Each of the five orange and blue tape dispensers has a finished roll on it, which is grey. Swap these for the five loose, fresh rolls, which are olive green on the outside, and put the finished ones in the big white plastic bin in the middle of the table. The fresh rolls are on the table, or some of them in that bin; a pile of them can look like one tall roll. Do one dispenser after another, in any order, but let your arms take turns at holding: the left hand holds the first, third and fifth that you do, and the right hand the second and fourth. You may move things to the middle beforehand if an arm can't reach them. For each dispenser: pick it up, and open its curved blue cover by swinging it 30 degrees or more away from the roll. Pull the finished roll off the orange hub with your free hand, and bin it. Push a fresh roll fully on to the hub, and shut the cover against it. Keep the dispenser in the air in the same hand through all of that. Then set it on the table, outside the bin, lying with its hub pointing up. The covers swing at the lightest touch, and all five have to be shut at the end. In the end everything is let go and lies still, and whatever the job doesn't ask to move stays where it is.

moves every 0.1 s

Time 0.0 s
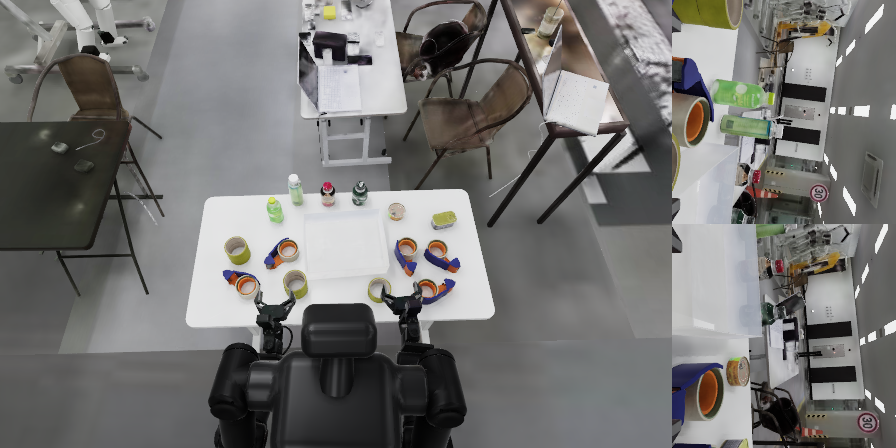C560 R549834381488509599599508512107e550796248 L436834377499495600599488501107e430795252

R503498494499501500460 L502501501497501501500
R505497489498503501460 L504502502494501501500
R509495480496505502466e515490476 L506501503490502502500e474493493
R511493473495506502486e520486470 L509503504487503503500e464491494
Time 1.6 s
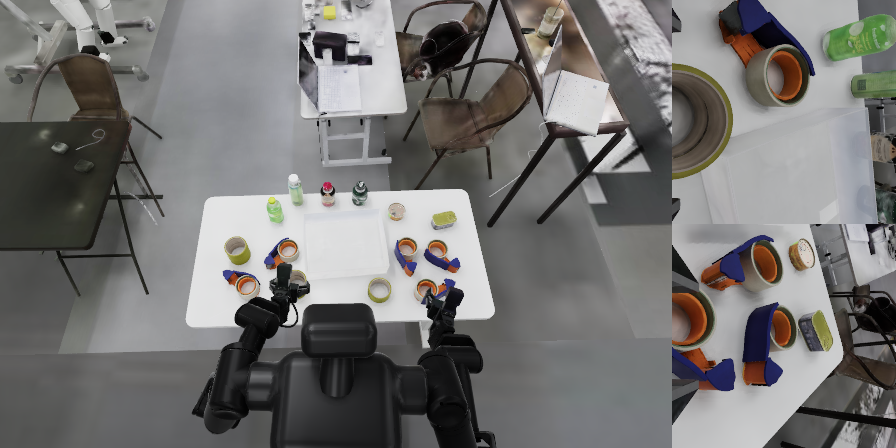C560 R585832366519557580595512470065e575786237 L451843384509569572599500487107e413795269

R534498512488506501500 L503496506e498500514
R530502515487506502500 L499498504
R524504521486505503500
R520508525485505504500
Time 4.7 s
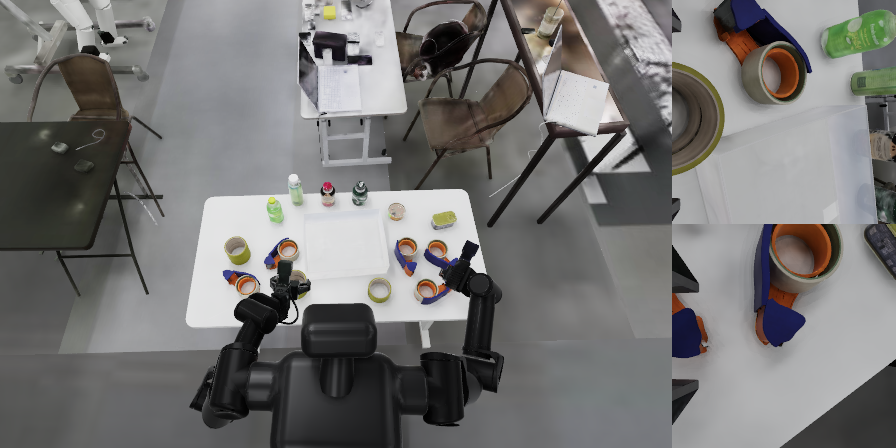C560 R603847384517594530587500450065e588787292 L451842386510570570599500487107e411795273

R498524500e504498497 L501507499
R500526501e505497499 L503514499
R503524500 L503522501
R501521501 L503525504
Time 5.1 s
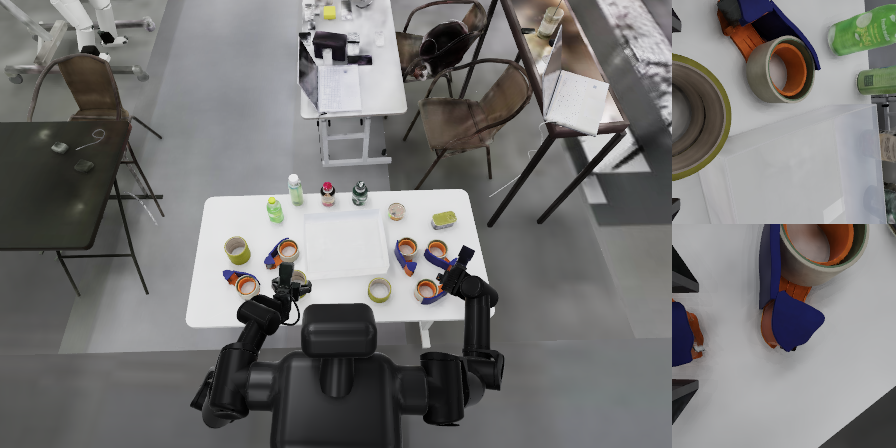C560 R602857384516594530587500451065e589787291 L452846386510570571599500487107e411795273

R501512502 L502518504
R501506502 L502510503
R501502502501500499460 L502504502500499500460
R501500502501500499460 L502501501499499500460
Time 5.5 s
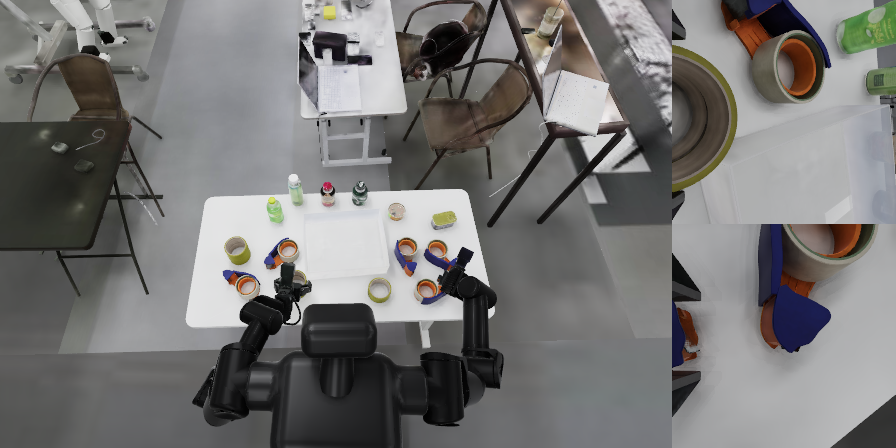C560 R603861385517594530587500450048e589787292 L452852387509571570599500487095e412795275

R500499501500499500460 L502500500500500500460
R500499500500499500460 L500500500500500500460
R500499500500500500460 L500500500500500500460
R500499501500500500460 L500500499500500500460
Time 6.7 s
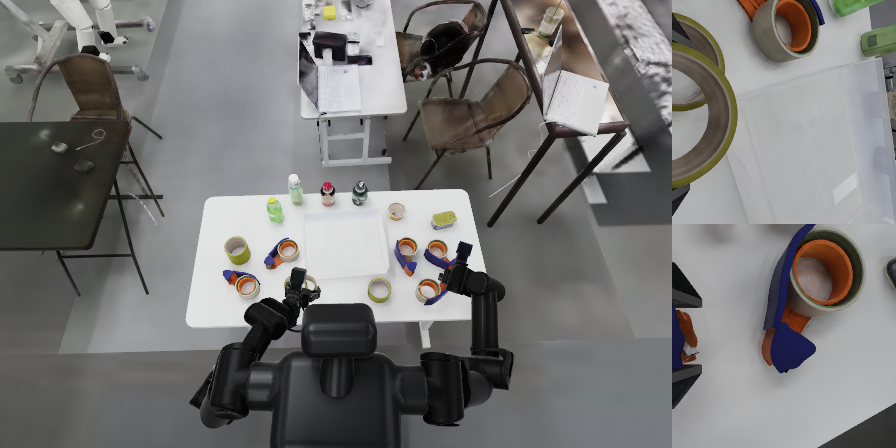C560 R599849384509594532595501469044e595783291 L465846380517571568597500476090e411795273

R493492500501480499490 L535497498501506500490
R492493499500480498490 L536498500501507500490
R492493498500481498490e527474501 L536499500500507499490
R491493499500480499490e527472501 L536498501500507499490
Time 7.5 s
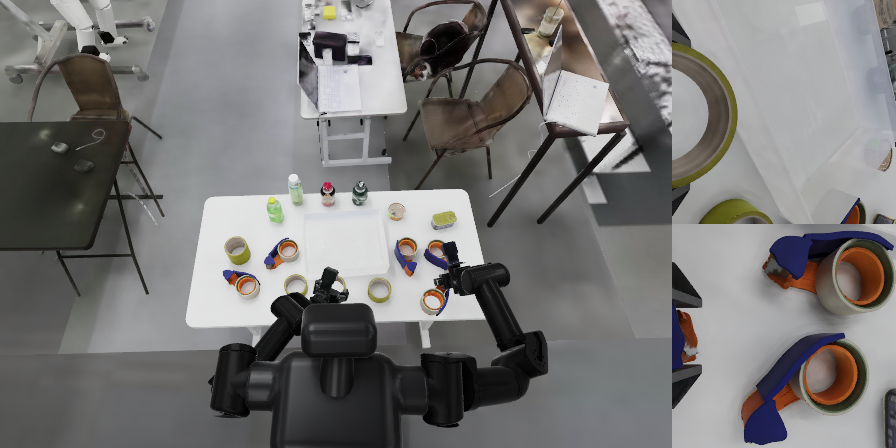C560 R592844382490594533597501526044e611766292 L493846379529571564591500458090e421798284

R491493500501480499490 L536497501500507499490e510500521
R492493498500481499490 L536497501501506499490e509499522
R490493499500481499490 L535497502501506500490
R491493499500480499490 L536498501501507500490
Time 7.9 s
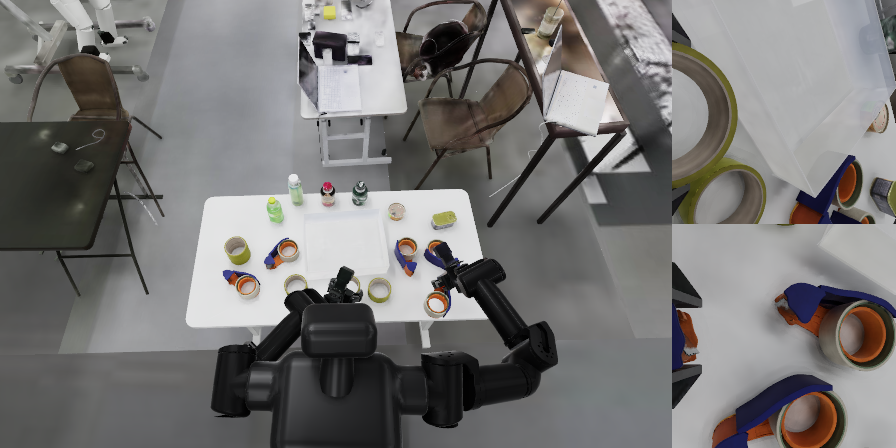C560 R588843381483594529587500549044e615759293 L505846379535571561587500451090e425797291

R490493499500480500490 L537497502501507500490
R492494499501481500490 L536498503500507500490
R491494499501481500490 L536498504500507500490e514494526
R491494498500480499490 L535498505501507500490e513492527
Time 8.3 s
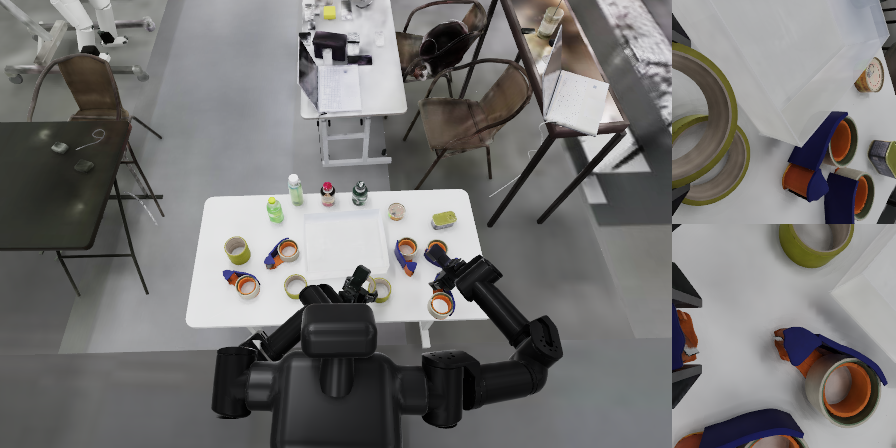C560 R584840380474594522566500575044e617754294 L521846379541572556581499441090e433796300

R492494500500482499490 L532498507502507500490
R493494500500486500490 L530498506501505500490
R496496500501490500490 L522499504501504500490
R499497501501493500490 L518500503501503499490e506493517
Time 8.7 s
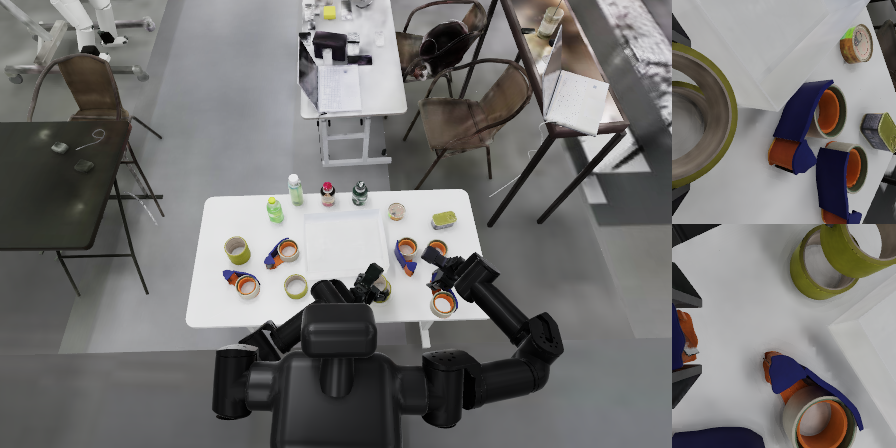C560 R581839380470594518551500586044e617753295 L531847381545571554577500436090e438794306

R500498500500495500490 L514503503500503500490e503492517
R500498501500496499490 L510504505501503501490
R500498501500497499490 L509502504
R499498502 L508503500
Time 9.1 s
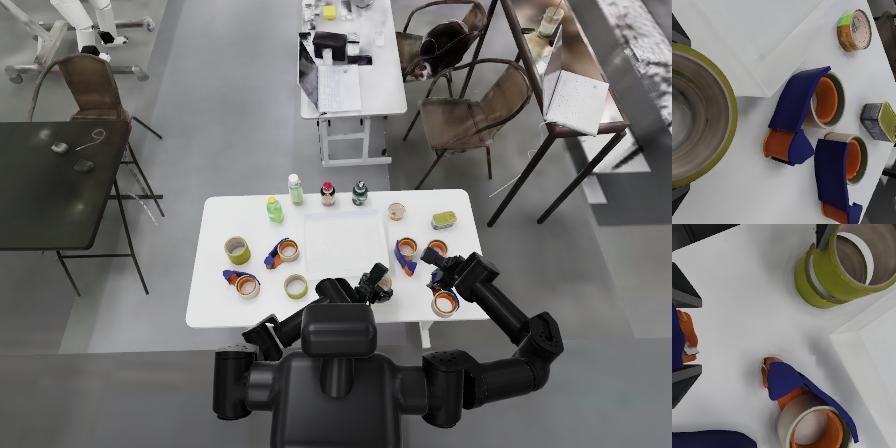C560 R581838379470594515546500589044e617752296 L535848382547571553575500434090e440792310

R500498502 L505504500e500495510
R500499501 L504505501500501500490e498494512
L500505504
L500504503
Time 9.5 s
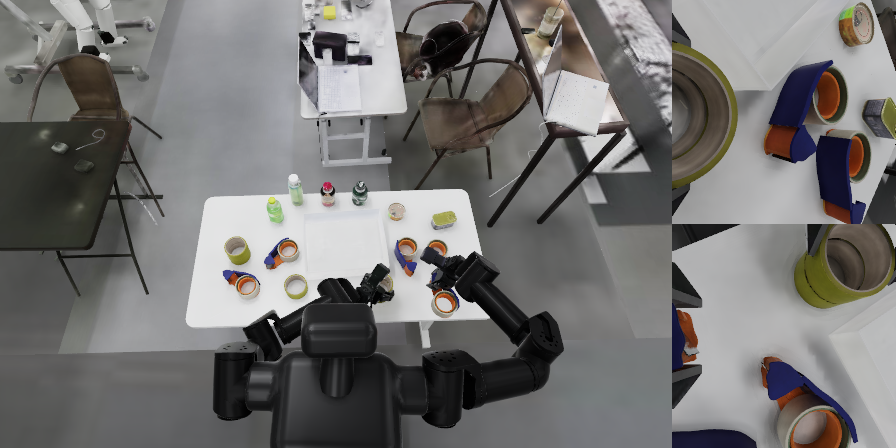C560 R581838379470594515546500589044e617752296 L537851382547571552575500433090e440791313

L501504500
L501501500500501500518
L501499500500501500518e498497506
L500499501501500500516e498497505
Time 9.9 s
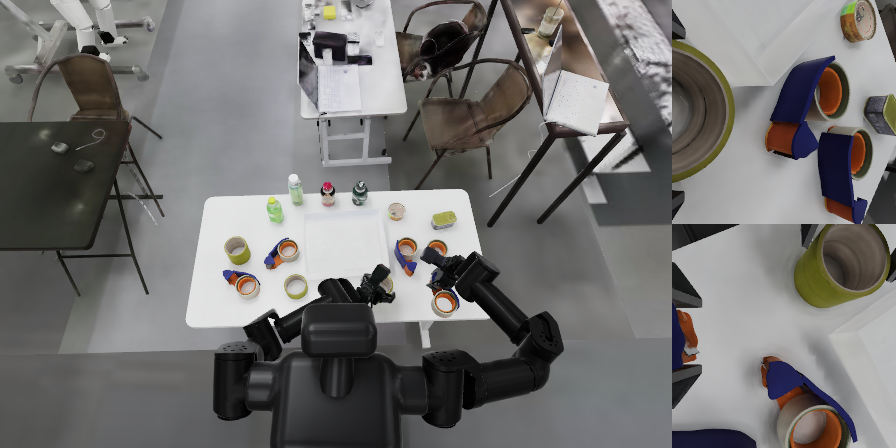C560 R581838380470594515546500589044e617752296 L538851381548571552574499433101e440790314

L498500502501500501506
L499501501
hold
hold
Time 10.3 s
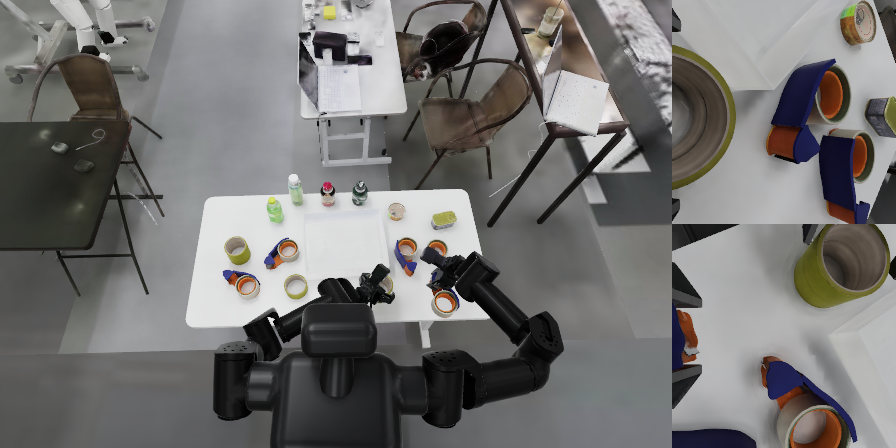C560 R581838380470594515546500589044e617752296 L537851382547571552574500433107e439790314

hold
hold
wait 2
R495497500500498500490 L499494499
R489495499500496500490 L497487497
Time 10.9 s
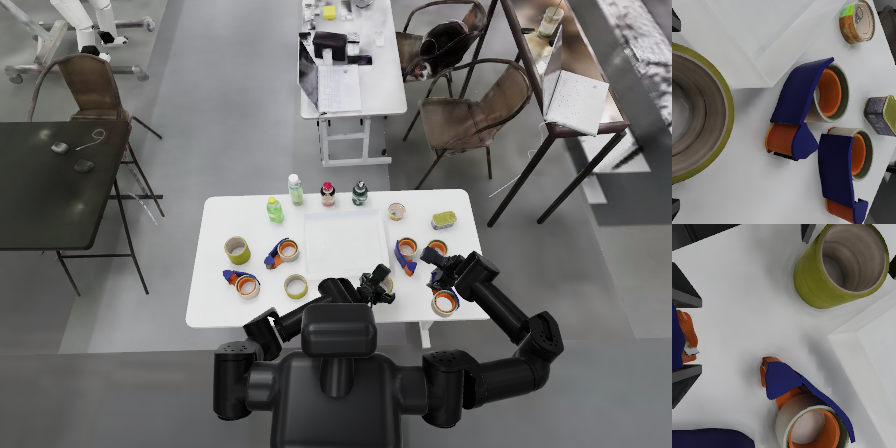C560 R580837380470594515544500590044e617752296 L537850381547571552574500433107e439790315

R479491499500492500490 L495477496
R473489499500490500490 L492472496
R468488499500489501490 L488472496e482495507
R467489499500488501490 L484473497e479494508
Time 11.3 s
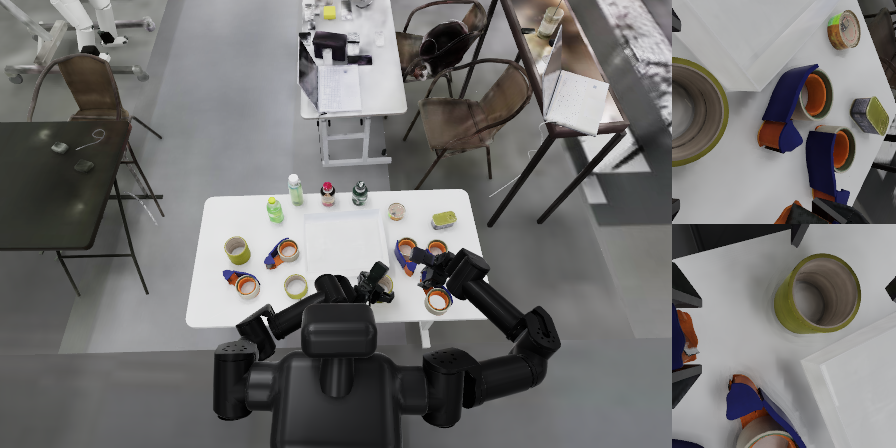C560 R569833379468594510531500595044e616753299 L534839379547571552574499433107e433789316

R466492499500488500490 L475479502500501502500
R465494499500488500490 L471483503500502501500
R464497498500488501490 L465489506500502501500
R464499498500488501490 L462494505499502502500
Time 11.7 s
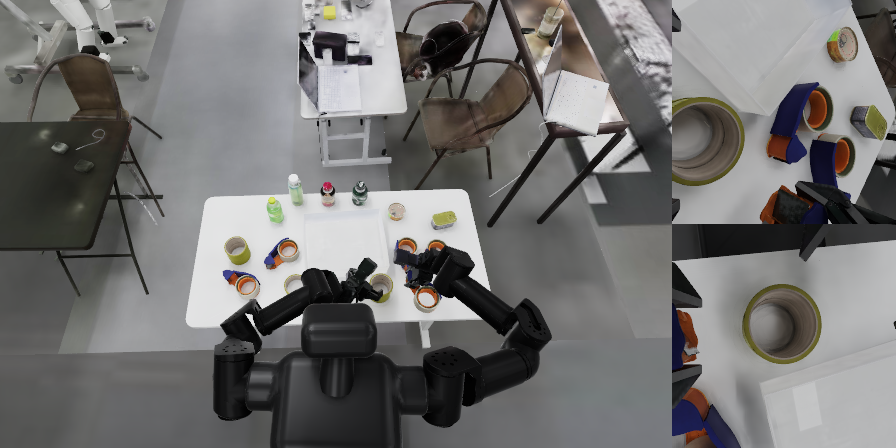C560 R555831378467594505515500599044e613755304 L522833379548573549572500431107e423787317

R463500498500488500490 L461497506
R463499498500488500490 L462498506500501502500
R463499498500487501490 L461500504499502502500
R464499499500487501490 L461500504499502502500
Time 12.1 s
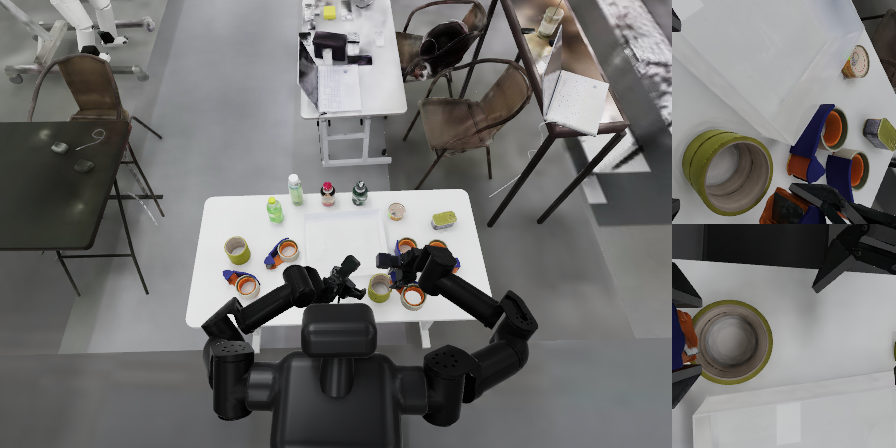C560 R542831377466594500499500600044e608758310 L510833380548574547570500429107e412784316

R466500499500488500490 L460500506499501502500
R466500499500489500490e482511515 L461500505499502502500
R465500498500488500490e481511514 L461499505
R464500498500488501490 L461499506500501502500
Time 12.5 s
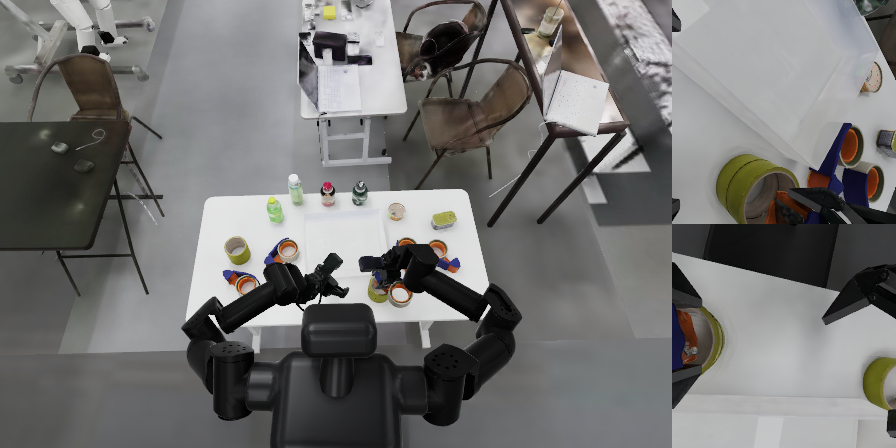C560 R527831376467594493480500598044e600762317 L493833381548576544568500427107e399777314

R465501498500488500490 L460500505499502502500
R466500499500489500490 L461500505499502502500
R465500498500488500490 L460499506500501503500
R465500499500488500490 L461499505500501502500
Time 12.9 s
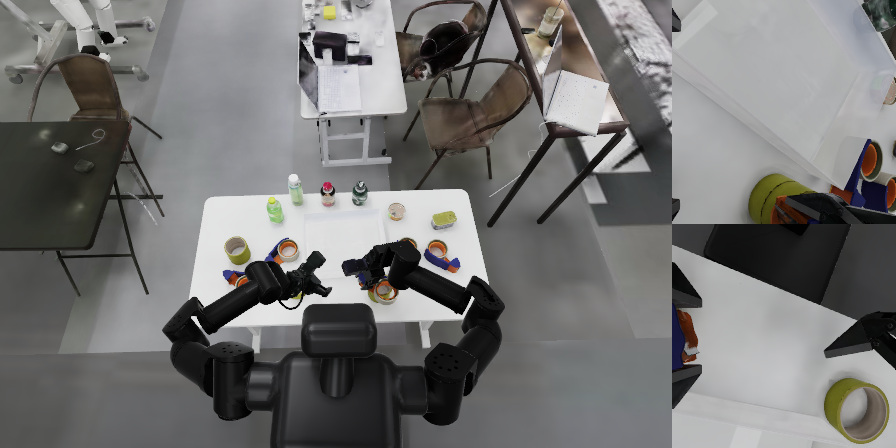C560 R512831375468594488463500593044e591764324 L478833382548578541566500425107e389771312

R465500499500488500490 L462500505499502502500
R466500499500488500490 L463503504499502503500
R466501499500488500490 L467511504
R466501499500489500490 L470519502499501502500
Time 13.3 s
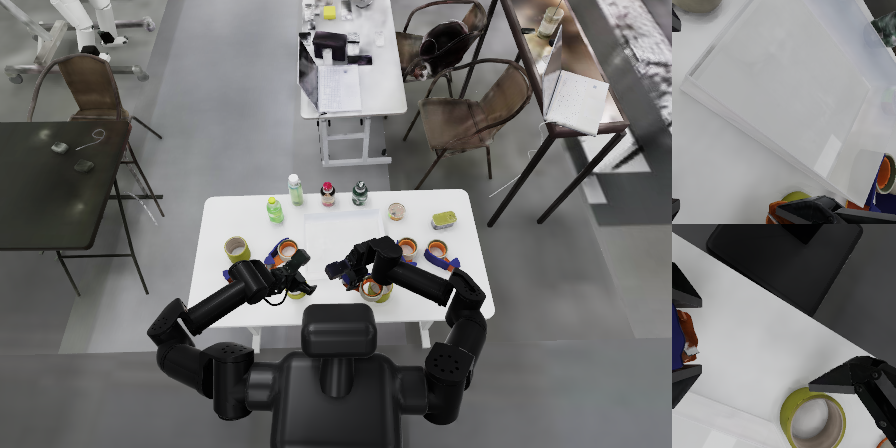C560 R498831375470594482448499585044e580764330 L465835384547579539563500423107e382765309

R466503498500489500490 L474528499497502502500
R467505499500488499490 L477531500498502502500
R469508499500489499490 L479531499498501502500
R470510499500490500490 L480530498498501502500
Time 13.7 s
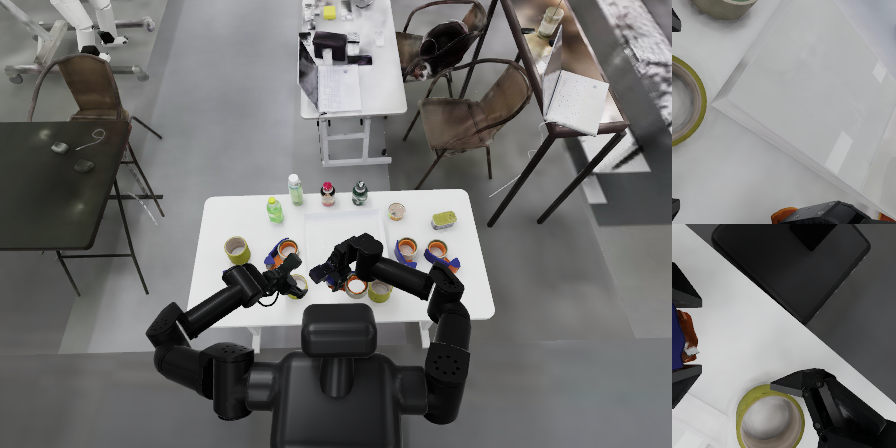C560 R486833374473594479436499577044e569764335 L458845384547580536561500421107e381765307

R478515499500492500490 L484524499
R485519499500494499490 L488519498499501502500
R493524500 L495510498
R497527499 L500503499
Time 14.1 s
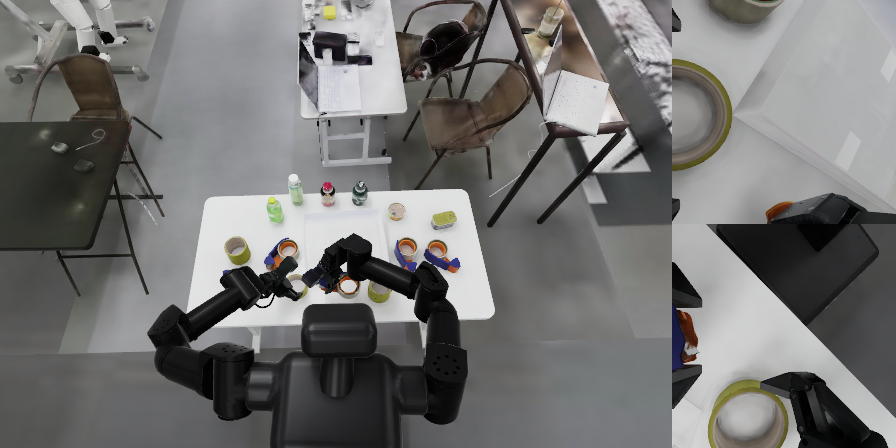C560 R479840374475594477429499571044e560765336 L453852384545582535561501420107e381766306

R500530498
R500529497
R500519497
R501516497
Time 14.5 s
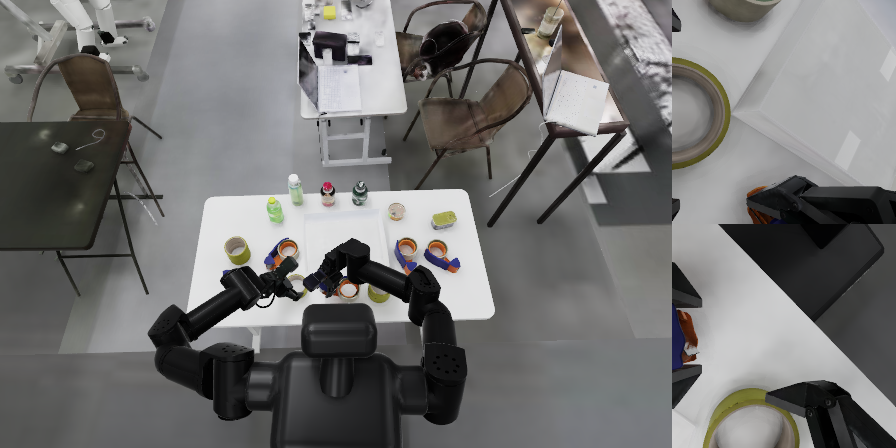C560 R479850374476594477429499571044e555768335 L453852384546582535560500420107e381766306

R500516498
R500516497
R500512497
R500510498
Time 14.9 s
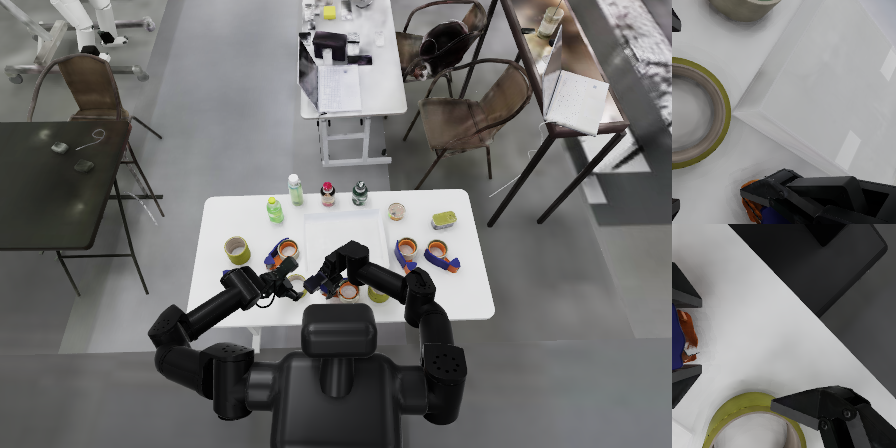C560 R479855374476594477429499571044e552769334 L453852384546582535560500420107e382766306

R500510498
R499509498
R500509497
R500507497
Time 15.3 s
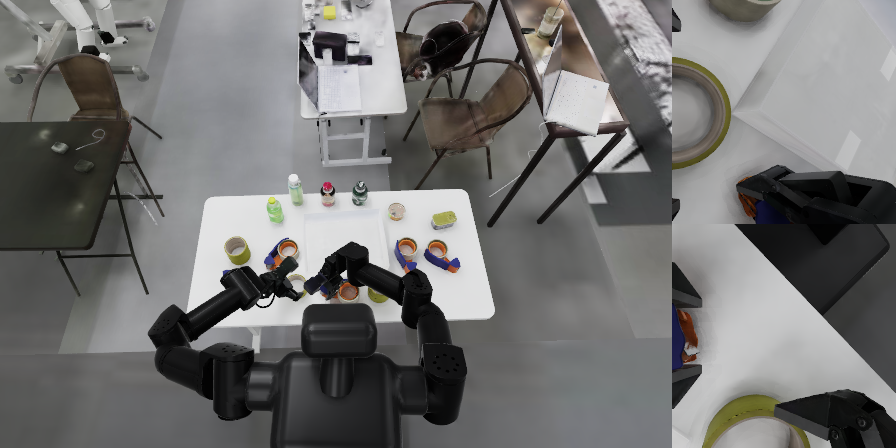C560 R479858374476594477429499571044e550770333 L453852384546582535560500420107e382766306

R500506498
R499506498
R500504498499500500521
R500503497499500500521
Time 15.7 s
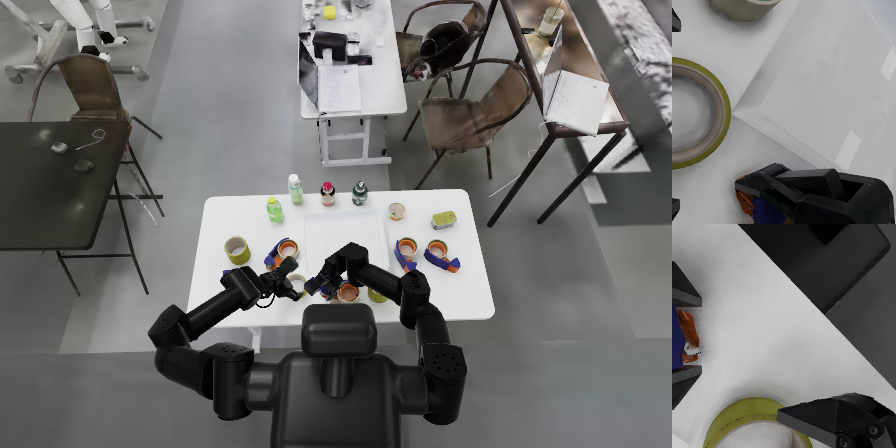C560 R479860374476594476429500571052e549770333 L453852384546582535560500420107e382766306

R500502498500500500518
R499501498500500500506
R500501497
R501502498
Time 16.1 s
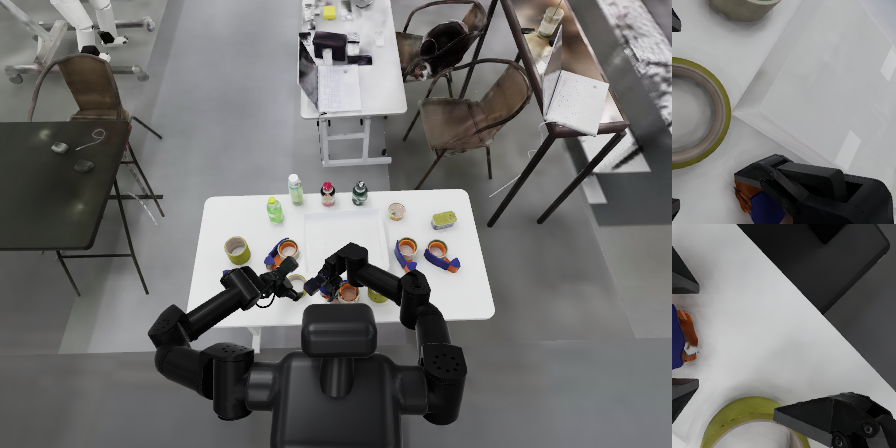C560 R479859374476594477429499571064e549770333 L453852384546582535560500420107e382766306

R501502498
hold
hold
hold
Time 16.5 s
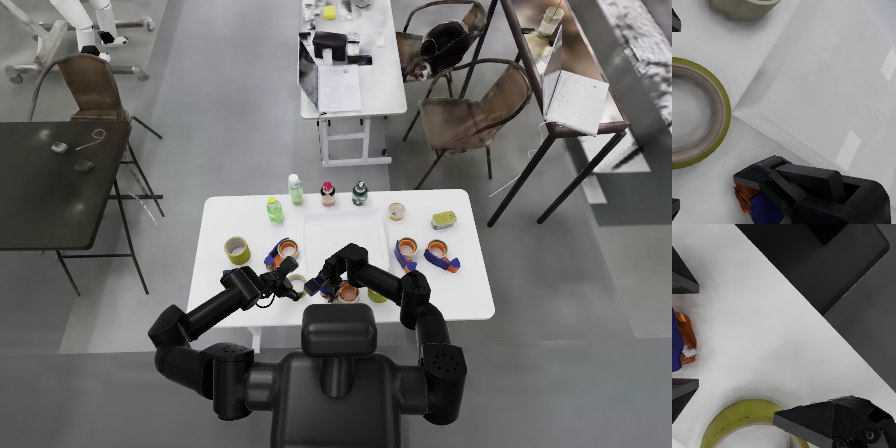C560 R479860374476594476429500571064e549771333 L453852384546582535560500420107e382766306

hold
R500494500
R500489501
R501480503
R502472505
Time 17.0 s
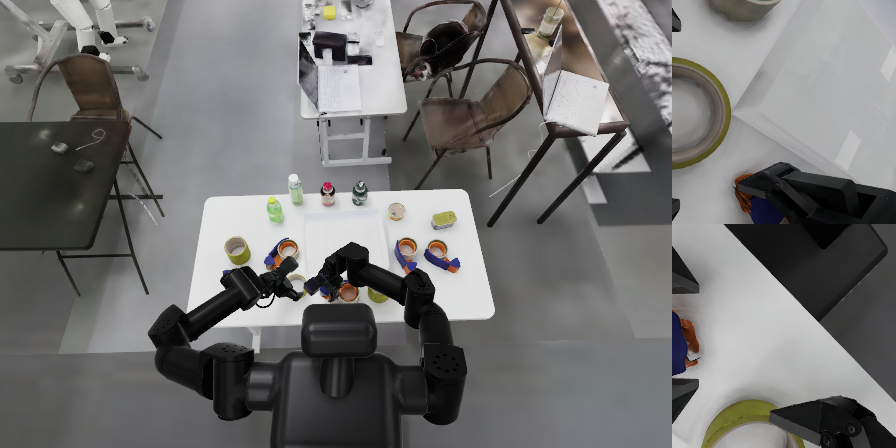C560 R480855373477594476429501571064e553770334 L453852384546582535560500420107e382766307

R502468506 L500508500
R503466505 L501516502
R504467505 L504524501
R505470504 L506527501
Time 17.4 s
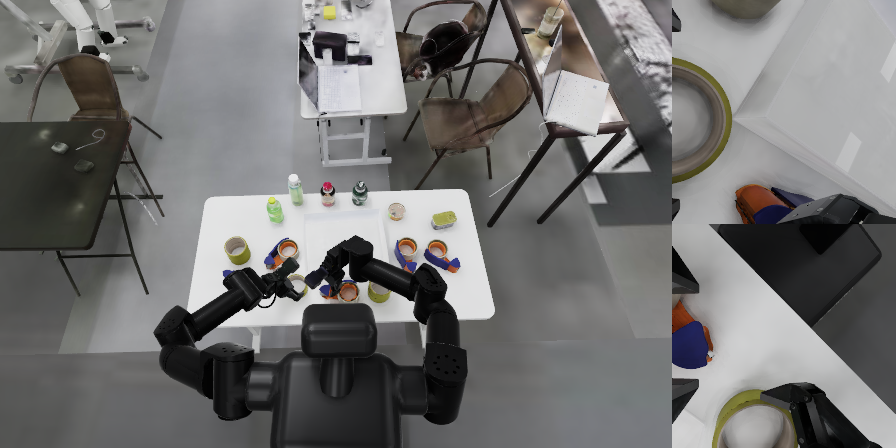C560 R481844374477594476429501571064e559767335 L453857385545582536560501420107e384768307

R505477503 L505521499
R504482503 L504514499
R502489502 L502506499499500499460
R500495502 L501502498499500499460
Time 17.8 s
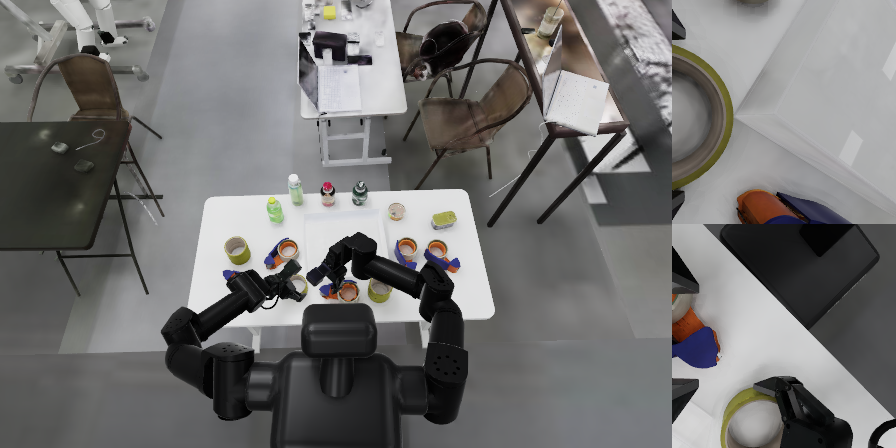C560 R483838374476594476429500571064e563765336 L455863386546582535560500420095e387771308

R499498501 L500501499500500500460
R499498501 L500501499500500500460
R499498501 L500501499500500500460
R499498501 L500501499500500500460
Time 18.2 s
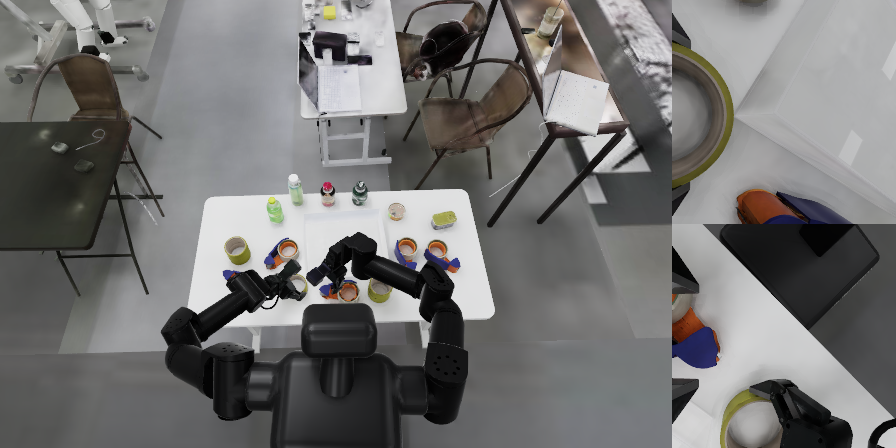C560 R483838374476594476429500571064e564765336 L455863386546582535560500420090e387771308

R505498501500503502500 L500498499
R510498501500507503500 L501495498
R520500499499512503500 L501492498
R524500497498515505500 L501489498500499500490
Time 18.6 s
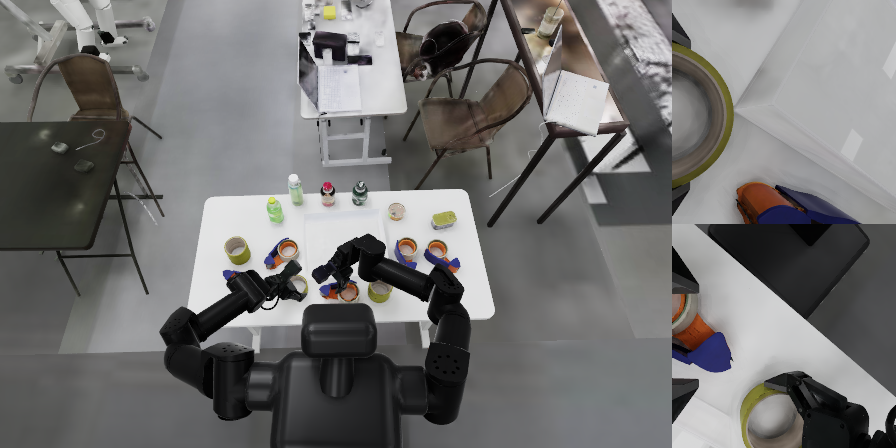C560 R488837375469593479439497579064e571766333 L455862384546582534560500420090e386771308

R529500497498517506500 L502486497500498500490
R531500497498518505500 L504484496501498500490
R531500496498518505500 L505483494501498500490
R530500496498518506500 L506482493500497500490
